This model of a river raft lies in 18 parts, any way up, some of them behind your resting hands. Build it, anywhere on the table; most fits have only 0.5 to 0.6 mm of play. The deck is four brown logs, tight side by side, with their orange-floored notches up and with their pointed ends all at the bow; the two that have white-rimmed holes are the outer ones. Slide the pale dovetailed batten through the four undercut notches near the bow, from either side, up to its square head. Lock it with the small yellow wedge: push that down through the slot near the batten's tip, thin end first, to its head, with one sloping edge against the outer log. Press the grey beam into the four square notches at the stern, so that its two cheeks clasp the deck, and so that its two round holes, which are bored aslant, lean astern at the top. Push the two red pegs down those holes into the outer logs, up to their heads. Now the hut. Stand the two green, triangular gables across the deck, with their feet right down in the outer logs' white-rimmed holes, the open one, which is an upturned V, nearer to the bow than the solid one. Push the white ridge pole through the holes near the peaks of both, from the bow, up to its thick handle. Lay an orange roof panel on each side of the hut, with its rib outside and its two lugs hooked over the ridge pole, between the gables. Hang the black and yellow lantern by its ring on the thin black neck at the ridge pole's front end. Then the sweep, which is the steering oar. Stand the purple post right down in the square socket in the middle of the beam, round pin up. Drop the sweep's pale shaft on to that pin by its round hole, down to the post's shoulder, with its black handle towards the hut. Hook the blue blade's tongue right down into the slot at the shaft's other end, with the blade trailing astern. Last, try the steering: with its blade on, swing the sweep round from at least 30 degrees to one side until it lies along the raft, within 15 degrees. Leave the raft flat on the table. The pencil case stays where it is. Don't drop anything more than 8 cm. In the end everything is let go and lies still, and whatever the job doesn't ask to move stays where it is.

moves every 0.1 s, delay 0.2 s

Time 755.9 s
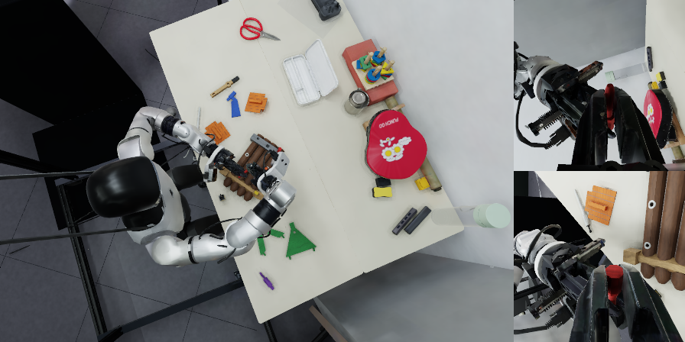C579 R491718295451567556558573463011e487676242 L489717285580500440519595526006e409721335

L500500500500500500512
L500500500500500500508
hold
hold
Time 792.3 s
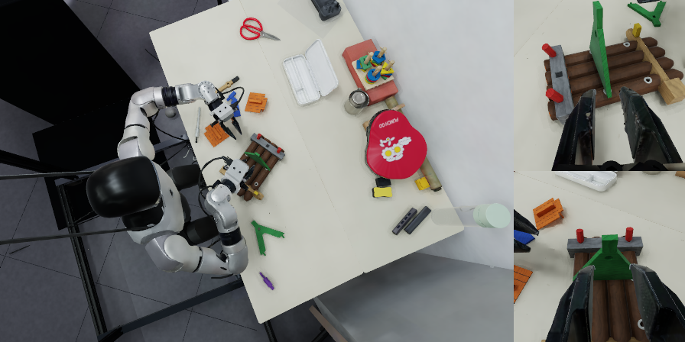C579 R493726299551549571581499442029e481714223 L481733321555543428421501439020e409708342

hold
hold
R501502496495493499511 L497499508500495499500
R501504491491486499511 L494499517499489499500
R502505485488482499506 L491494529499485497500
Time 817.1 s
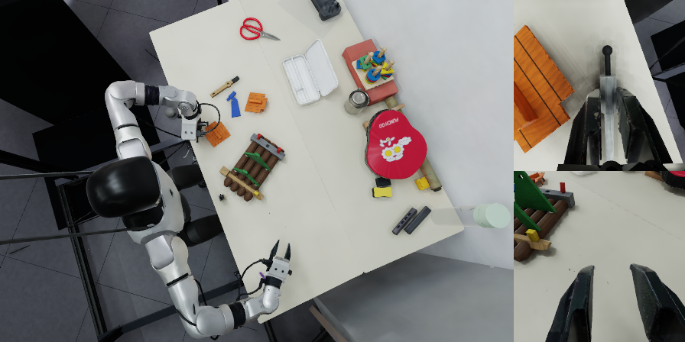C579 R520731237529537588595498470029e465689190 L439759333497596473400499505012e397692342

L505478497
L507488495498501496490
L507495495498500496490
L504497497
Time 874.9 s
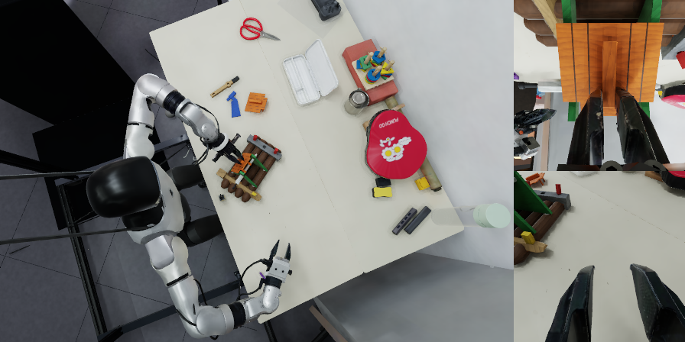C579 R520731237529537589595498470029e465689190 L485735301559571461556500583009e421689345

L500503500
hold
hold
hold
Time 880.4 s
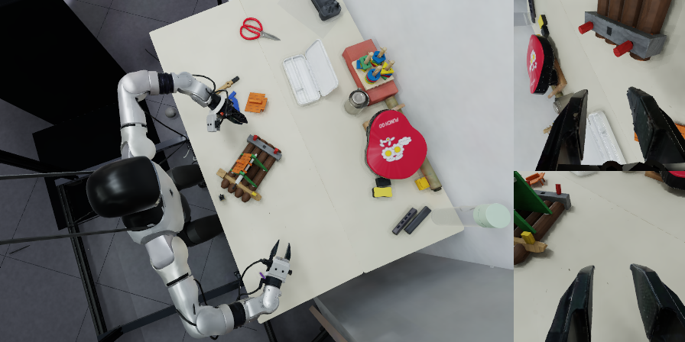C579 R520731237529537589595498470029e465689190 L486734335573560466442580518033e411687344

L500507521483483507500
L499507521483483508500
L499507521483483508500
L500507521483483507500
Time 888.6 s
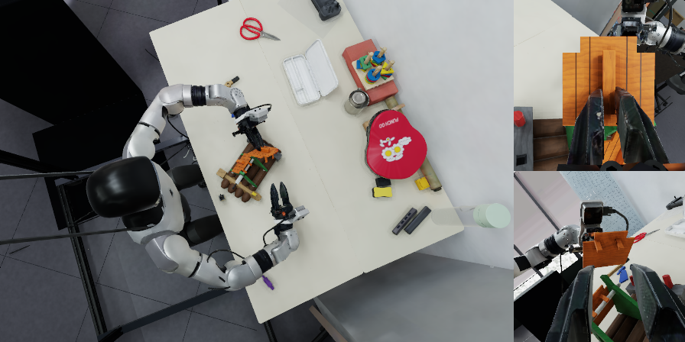C579 R513716284481480596578557527029e482706215 L501718305547517413431446452009e433700341

R498494507e500505505 L501491489494504498491
R498495504e499504502 L501492491494504498491
R498496504 L501492490493504498491
R498496503 L502492490493504498491
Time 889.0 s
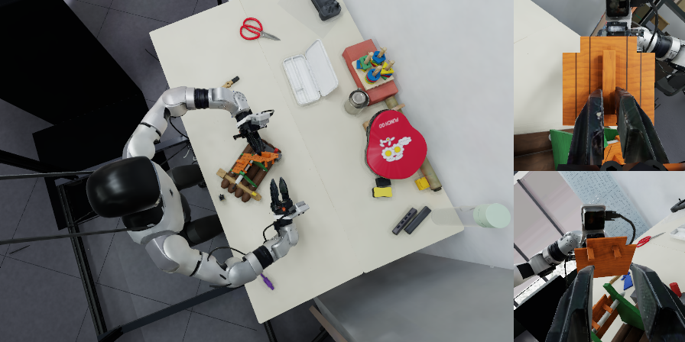C579 R513714286481477595576558529029e483707217 L501717302543511410429444459009e435701339

R498496503 L502491490493505497491
R498497503 L501491490493505497491
R498498502 L501494494495503498491
R499499501 L500496497
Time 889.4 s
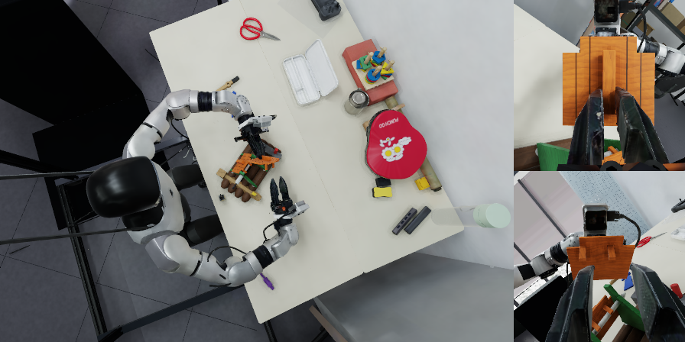C579 R512714286481477595576558530029e482708217 L502715299539503408426442467009e437703338

R499499501 L500497498
L500496497
L500496497
L500497498
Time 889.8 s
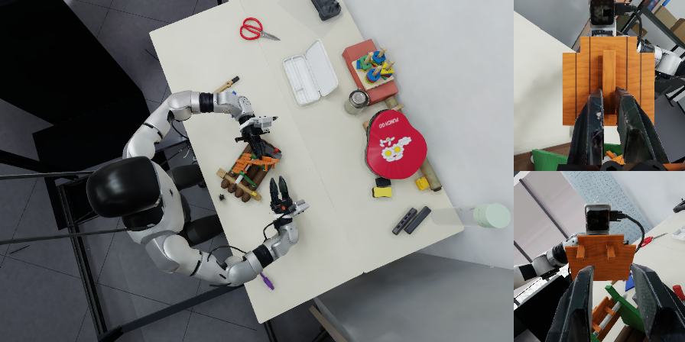C579 R512714287480477595576558530029e483708217 L502714299538502408425441468009e438703338

L500497498
L500497498
L500498499
hold
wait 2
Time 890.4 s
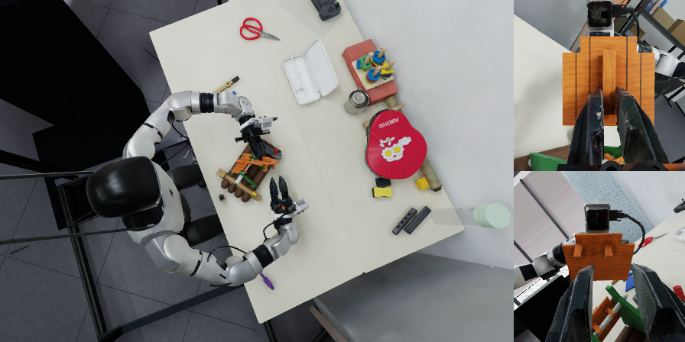C579 R512713287480477595576558530029e483708217 L502714298538501407425442469009e438703337

hold
R498498507500500500491
R496497514499499500491
R495496517499499500494
R497498511
R498499508
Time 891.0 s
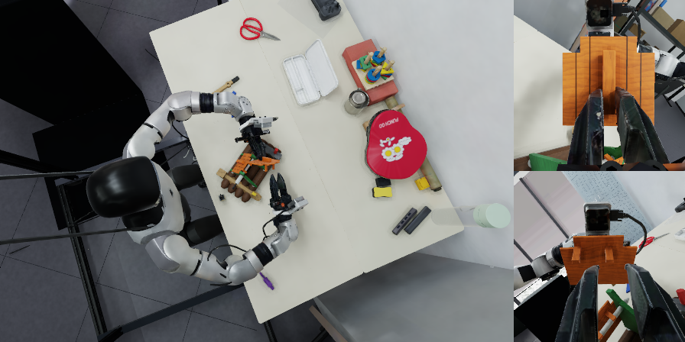C579 R511712291479477595576557531021e483708218 L502714298538501407425442469009e438703337

R498499508
R498498509
R498498508
R498498508
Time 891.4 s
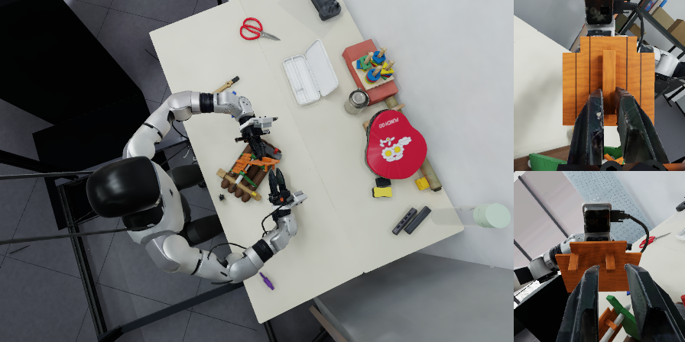C579 R510712293479478595576557530021e483708219 L502714298538501407425442469009e438703337

R498498508
R499498507
R500498504501500501479
R500499501500500501479
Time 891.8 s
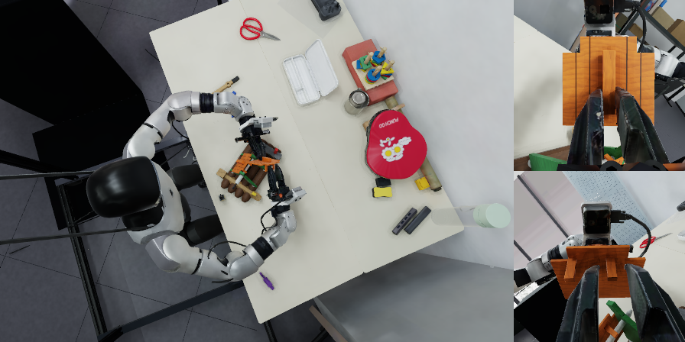C579 R510712296479478595576557530021e484708220 L502714298538501407425442469009e438703337

R501500499500501501491
R501500500500501501494
R501500500500501501494
R501500499500501501494
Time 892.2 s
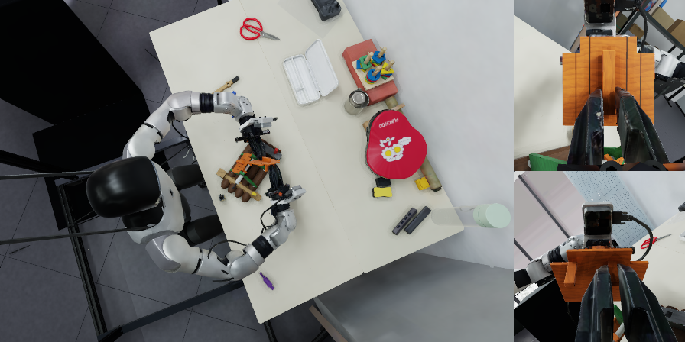C579 R509711297478478595576557530007e484708221 L502713298538500407425442469009e438703337

hold
hold
hold
hold
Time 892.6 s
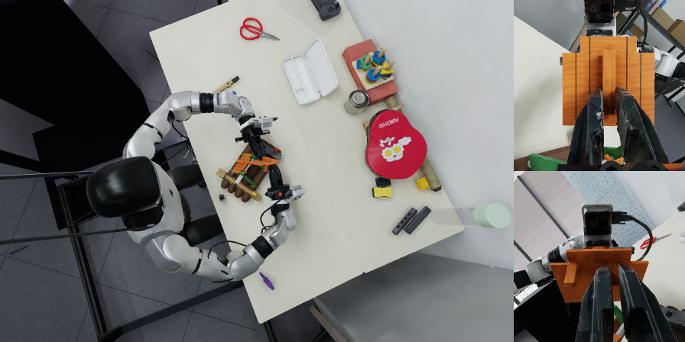C579 R509711297479478595576558530006e484708221 L502713298538500407425442469009e438703337

L500501500501500500514
L500501500501500500511
L500501500500500500508
hold
hold
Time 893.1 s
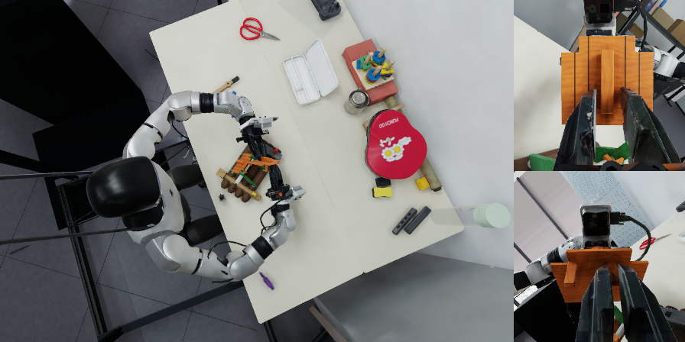C579 R510711296480478595576558529006e484708220 L502713298538501407425442469019e438703337

hold
L500497507
L499494514
L500496512
L499497512501500501505
L499497511501500501505
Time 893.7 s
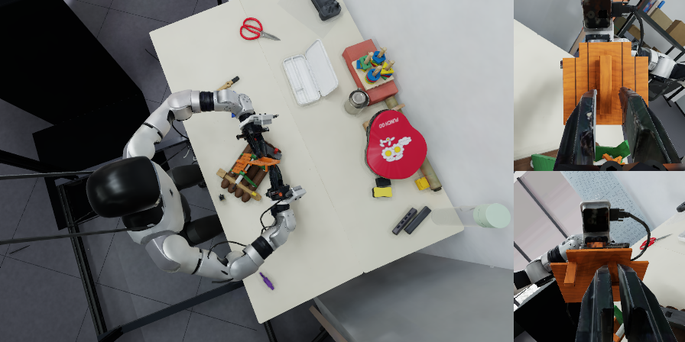C579 R510711296480478595576558530006e484708220 L502711301538500407424443469019e438702338

L499496512
L500498511
L500498510
L500499509
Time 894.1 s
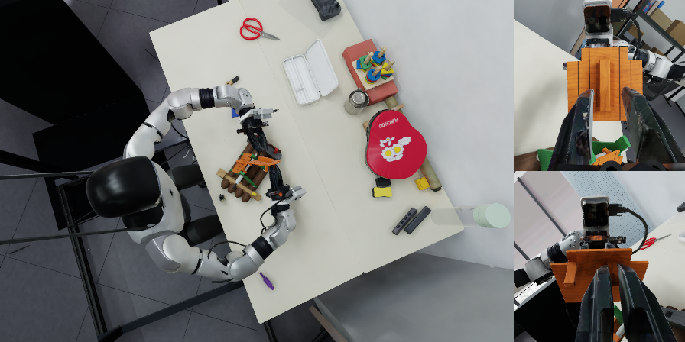C579 R510711296480478595576558530006e484708220 L502709304538500407424443469024e439700338

L499498509
L500499509
L500500506
L500501503
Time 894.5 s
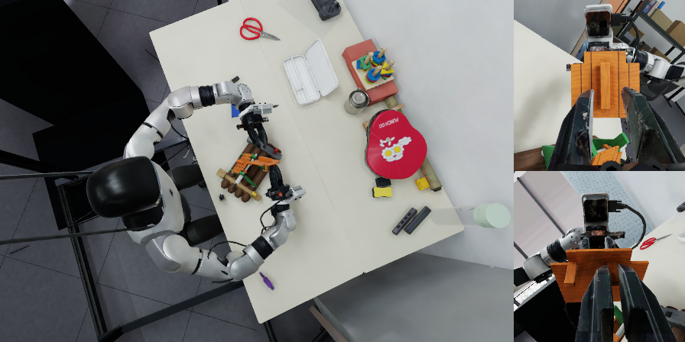C579 R510711296480478595576558530007e484708220 L502708307538500407424443469024e439699338

L499502500
hold
hold
L500502501
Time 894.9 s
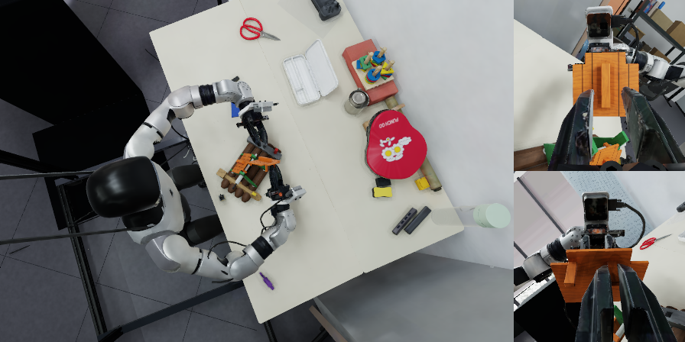C579 R510711296480478595576558530007e484708220 L502708308538500407424443469024e440699337

L500502501
hold
hold
hold
hold
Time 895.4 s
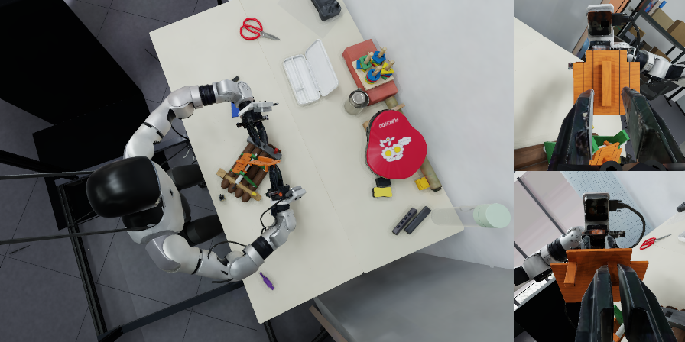C579 R510711296480478595576558530007e484707220 L502708308538501408425442469024e438698338

R500490501499501501494 L498500499506495499500
R500480501498502503494 L497501499512491497500
R500467500496506506494 L494498496514489495500
R500457501495508509494 L495495491513490494500
R498463501497506508494 L496494492509493495500
R496470502496507510494e496502492 L495494492509492495500
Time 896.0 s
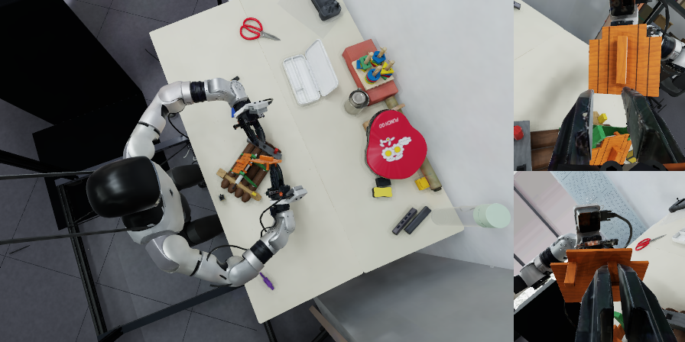C579 R511703296488483598576562520007e483705216 L500711309550516415429451449024e431697342

R499473501494510511494e494511496 L493496494511490494500
R499478499492512512494 L490496494514488493500
R499487498491512512494 L490494491515488493500
R499508497493511510494 L490494491515488493500
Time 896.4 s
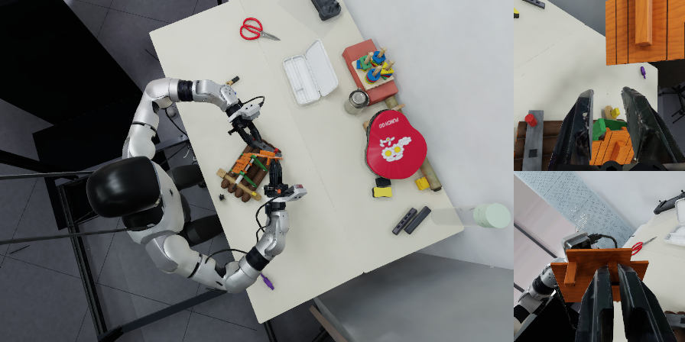C579 R511696297501491600568573506007e481707214 L497712307560527425434463434024e423694344

R501522495494510507494 L490495492515488493500
R503521495494507503494 L494496493509492495500
R500520500497502501494e491516510 L495496494508493496500
R500520500e491516512 L496498496507492496500
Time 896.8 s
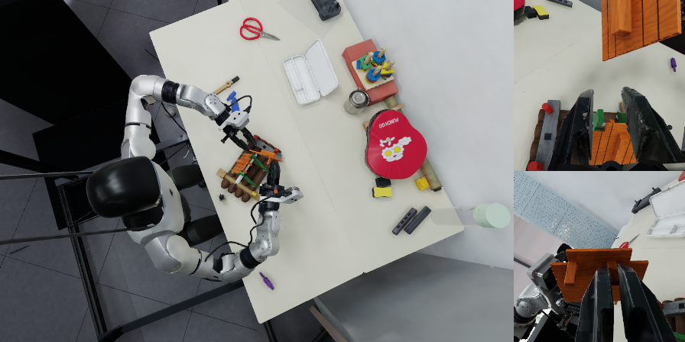C579 R511702296514500599559580492006e477717217 L494712305571536439442481421024e415691345

R499526500 L494499497508492496500
R501520498 L496498498505495497500
R498510500 L497499498508493497500
R497505501 L497501498512489496500
